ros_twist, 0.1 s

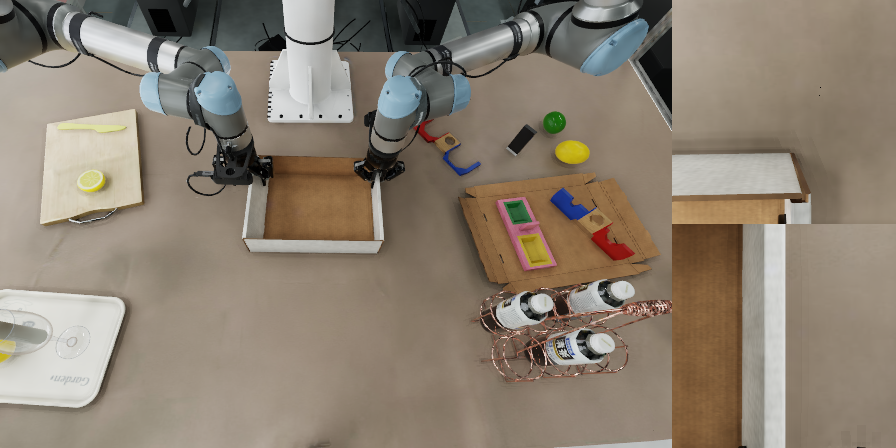R 358 -168 32, 0 1 -100, -6 -100 -1, 75. L 371 167 36, 0 1 -100, 5 100 1, 10. Camera 855 -9 799, -43 7 -90, 6 100 5

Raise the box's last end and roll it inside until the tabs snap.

right_twist: {linear: {x: 0.000, y: 0.000, z: 0.000}, angular: {x: 0.00, y: 0.00, z: 0.00}}
right_gripper: {position: 0.075}
left_twist: {linear: {x: 0.000, y: 0.000, z: 0.000}, angular: {x: 0.00, y: 0.00, z: 0.00}}
left_gripper: {position: 0.000}
